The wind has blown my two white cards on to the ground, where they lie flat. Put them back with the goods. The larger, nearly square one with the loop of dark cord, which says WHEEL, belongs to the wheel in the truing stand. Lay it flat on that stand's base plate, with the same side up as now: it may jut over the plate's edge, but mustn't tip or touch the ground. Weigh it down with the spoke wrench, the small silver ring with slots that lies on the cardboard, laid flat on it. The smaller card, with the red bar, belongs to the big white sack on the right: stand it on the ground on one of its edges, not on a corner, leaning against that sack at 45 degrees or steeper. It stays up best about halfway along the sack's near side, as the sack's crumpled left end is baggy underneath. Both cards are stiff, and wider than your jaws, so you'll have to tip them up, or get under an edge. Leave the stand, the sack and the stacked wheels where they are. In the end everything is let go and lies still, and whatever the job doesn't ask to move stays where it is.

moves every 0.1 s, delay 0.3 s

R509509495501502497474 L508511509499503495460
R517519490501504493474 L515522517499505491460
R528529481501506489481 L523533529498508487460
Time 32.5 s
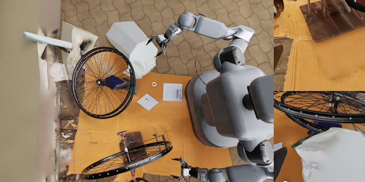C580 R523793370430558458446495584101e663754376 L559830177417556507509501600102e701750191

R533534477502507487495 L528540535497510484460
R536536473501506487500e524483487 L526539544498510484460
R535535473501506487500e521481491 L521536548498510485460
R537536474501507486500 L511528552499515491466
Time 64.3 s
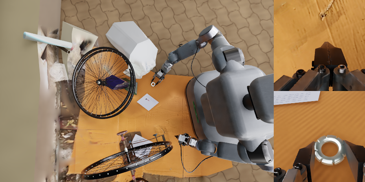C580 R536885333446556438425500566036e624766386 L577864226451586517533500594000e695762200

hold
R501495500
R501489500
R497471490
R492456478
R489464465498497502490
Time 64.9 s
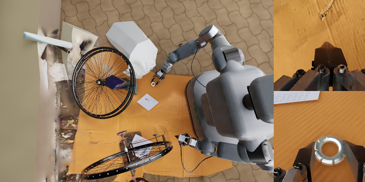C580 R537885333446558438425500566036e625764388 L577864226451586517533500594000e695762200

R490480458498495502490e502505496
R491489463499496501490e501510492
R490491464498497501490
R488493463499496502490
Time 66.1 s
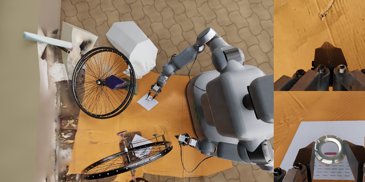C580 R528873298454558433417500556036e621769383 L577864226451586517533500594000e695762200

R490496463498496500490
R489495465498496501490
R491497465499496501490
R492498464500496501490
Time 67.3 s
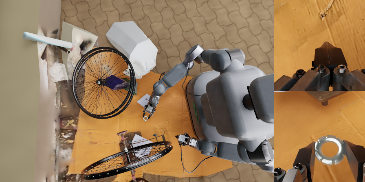C580 R518873256466558426409500542036e606784361 L577864226451586517533500594000e695762200

R491497465499496500490
R489497466499496501490
R491498465499496500490
R492499464499495500490
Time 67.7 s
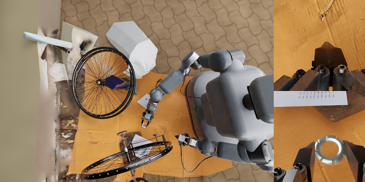C580 R516873244470558424407500537036e601787353 L577864226451586517533500594000e695762200

R492498468500495501490
R492499472
R493500475
R494500477e483497486
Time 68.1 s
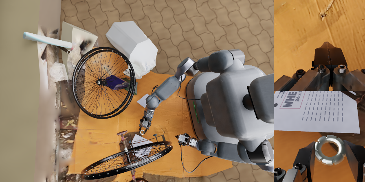C580 R512872228475557422405500531036e592789341 L577864226451586517533500594000e695762200

R496500486e485496495
R497500489
R497500489
R497499487
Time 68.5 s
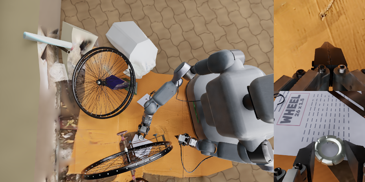C580 R509873219475557422405500530036e586788334 L577864226451586517533500594000e695762200

R497498491
R498500493e489496499
R498500493e488495499
R498501494
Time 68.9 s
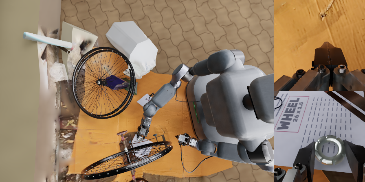C580 R508873216476558422404500530036e583788331 L577864226451586517533500594000e695762200

R499500496
R499500496
R499502496
R500502496e491496499
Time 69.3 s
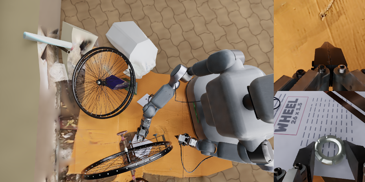C580 R507875214476558422404499530036e580786330 L577864226451586517533500594000e695762200

R501502498e492497501
R503502499
R503502500
R502501500
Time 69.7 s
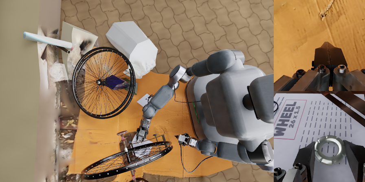C580 R506875212475557422405499530036e578786329 L577864226451586517533500594000e695762200

R502501500
R503501500
R503501500
R503501500
R503500500500500499540
R502499500500500499540
R504494505499499500532
R504489510499500500513
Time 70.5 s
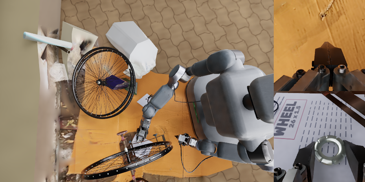C580 R506875213475557422405499530039e577786330 L577864226451586517533500594000e695762200

R506487522500502499500
R508485529499504498500e511498539
R511485544499506497500e518496550
R516485553500505497500
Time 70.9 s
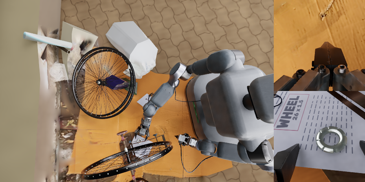C580 R508874216476558422404500529075e578786333 L577864226451586517533500594000e695762200

R516487549500508495500
R510488542500512494500
R507491529501516491500
R504494522502519489500
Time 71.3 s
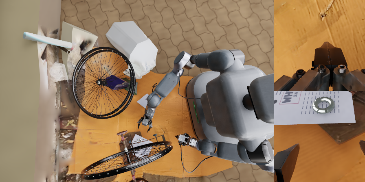C580 R514871237473561426408505538075e587784353 L577864226451586517533500594000e695762200

R503492519501520488500e534506499
R503493522501520488500e534506497 Le501501506
R503495527501521488500 Le501501506
R503496530502521489500
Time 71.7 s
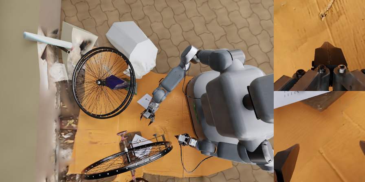C580 R517871251465569436421516560075e599783362 L577864226451586517533500594000e695762200

R503496532502521489500 L492502512500501501500
R503496531502521488500e521501496 L483504524501502502500
R502496532502521488500e516501496 L472506541503503504500
R502496533503520489500 L466508548502503505500
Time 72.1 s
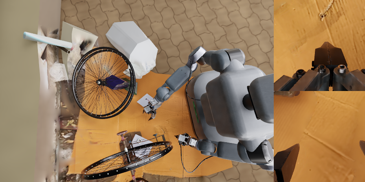C580 R520872264462578451447525581075e612785360 L577864227451586517534501594000e695763202

R502497529502521489500 L464508553502504505500
R501497526502521489500e498501499 L464508553503504505500
R500498522503520488500e495503493 L461509550503504506500
R498498520503520488500 L460511548503505506500e461526507
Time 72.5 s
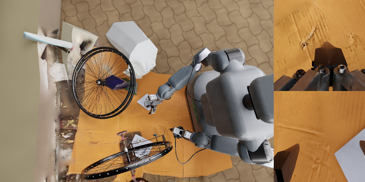C580 R523872278465587466479528594075e619786357 L565867242447582521537500593000e687771207

R500500522502521489500 L457514543502506504500e453526500
R503504529503521489500e498504489 L454516539501507503500
R506511528503521488500e491503494 L449516536502507504500
R503513523504521488500 L448517533502508504500
